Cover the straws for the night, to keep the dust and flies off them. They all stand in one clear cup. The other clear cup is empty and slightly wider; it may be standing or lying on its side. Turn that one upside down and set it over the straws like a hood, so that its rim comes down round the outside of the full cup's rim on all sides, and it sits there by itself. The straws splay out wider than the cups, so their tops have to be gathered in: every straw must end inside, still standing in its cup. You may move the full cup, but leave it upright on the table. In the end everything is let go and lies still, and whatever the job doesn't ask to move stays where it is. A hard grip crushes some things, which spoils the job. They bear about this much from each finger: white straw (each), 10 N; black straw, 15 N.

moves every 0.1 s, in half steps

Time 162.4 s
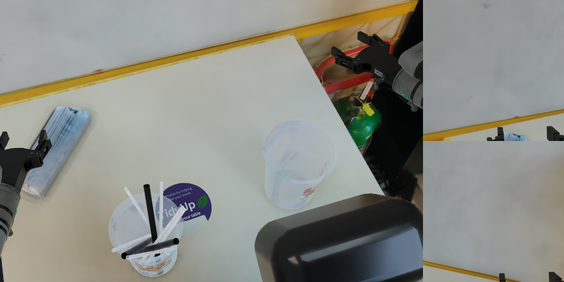C558 R567680425448525582584495554064e603673307 L414686374497529596600499503065e454674261

R496496493499496498500 L503496495498504501500
R489492485496490493500 L508494492495510503500
R481486470493482486500 L515488481488518507500
R477482461492476482500 L519484474484524508500
R474478456491472479500 L518480469483528512500e428464482
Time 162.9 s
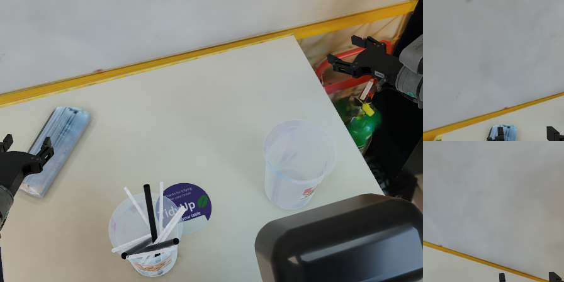C558 R563678418441535572575492566064e609670310 L417684370509538592599503489065e446670260

R474478454491470477500 L518480469483528512500e427458486
R474478454491468477500 L515484465481528512500
R477480453489468477500 L513484464481530510500
R478480455489470477500 L515484467481530510500
R480482456489470477500 L513484466481530512500
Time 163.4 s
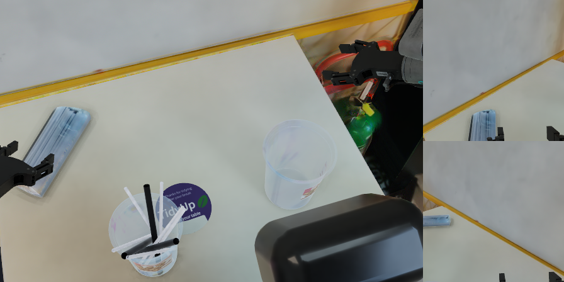C558 R556674406432554550552487584064e618658321 L422681361527554580593507463065e430659259

R482484456489470477500 L511486464481530512500
R484484457489470479500 L509486465481530510500
R486486457489468479500 L507488465481530510500
R488488458491468477500 L507488463481530512500
R488488458491470479500 L505488462483530512500
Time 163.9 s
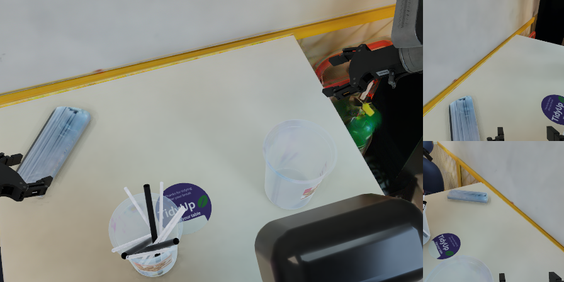C558 R553671395433569528528489595064e620646332 L424679352539568562581507441065e420646264

R490488458489470479500 L503490462483530510500
R494490459489470479500 L500492461481530510500
R495490464491472479500 L500492465481528510500
R495494478495482486500 L499492479488516505500
R496494483496486491500 L498494483493512504500
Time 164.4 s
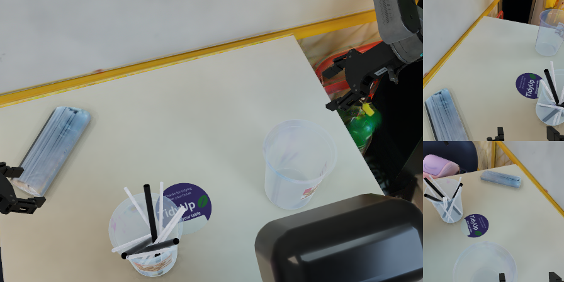C558 R551670385442581505502495600064e615633343 L424678343546579540564502423065e416633272

R501498480494486490500 L497500479490514506500
R499496481494486490500 L499498481490514506500
R498496485496488491500 L498498485493512504500
R499498489498490493500 L499498489495508503500
R500498490497490495500e498474508 L497498489495508503500
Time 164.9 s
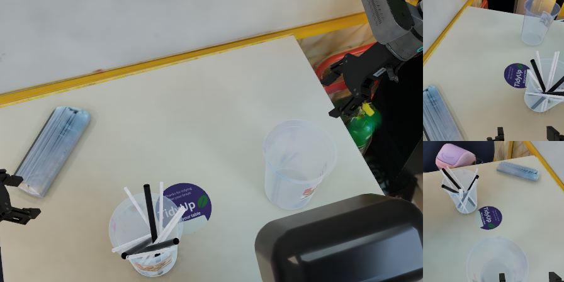C558 R550670381448586496491499600064e612629346 L424678339547583530555499417065e416628276

R501498488496490493500e498472508 L497500487493510502500
R500496490498492493500 L497500487493510504500
R500496494499494496500 L500498494497506503500e498482501
Le495488495
hold
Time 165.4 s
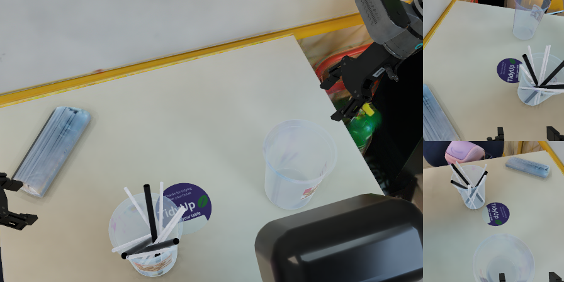C558 R550669380452587492487502599064e611625347 L423678337546585525551497414065e416624277

hold
hold
hold
R504502499 L521496505
R508502500500498502500 L544494513500502500500
R512506501 L564496518502506499500
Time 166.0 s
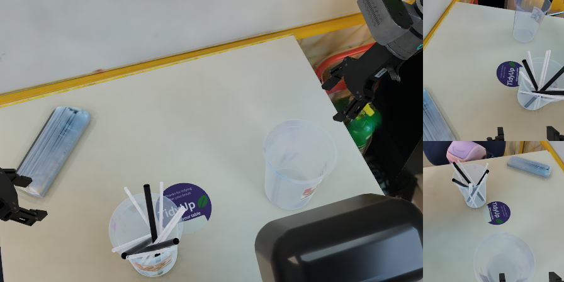C558 R551670379452587492485501599064e611625347 L427677338546585525551498414065e416626277

R514508501500498502500 L569498519500506498500
R516508500 L573498522500508498500
R510504500e516492494 L546498516502506499500
R512508501500498502500e516492494 L548500516e501506502
R516512504 L560504517500504500500e505508505
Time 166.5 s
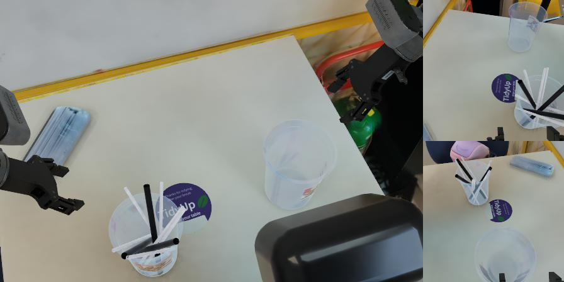C558 R555672380451587490483501599064e614625346 L443677343547585523548497412065e418630279

R520518503500500502500 L573502520502508499500
R512512503 L548502516
R512514503500500502500 L548504516
R514518503500498502500 L559508519500504500500
R518522502 L573508522502508500500
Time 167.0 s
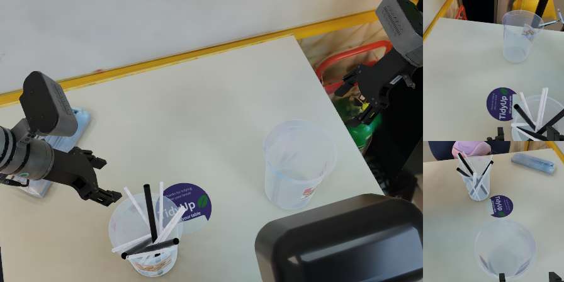C558 R559676380450586490481501598064e616626344 L458678347549584522544498410065e421634283

R510514500500498502500 L546506516
R510518500 L546508516
R512524501 L557512518500504500500
R518530500500498502500 L575512521502508499500
R512520501 L548508516
